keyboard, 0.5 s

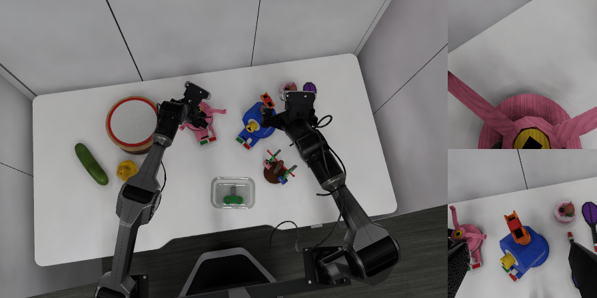R 157 964 383, -18 70 69, 98 19 7, 89. L -93 1191 458, 23 91 35, 81 2 -59, 44. Camera 1257, 0 96 27, 100 0 0

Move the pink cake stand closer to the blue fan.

L> f1 x19
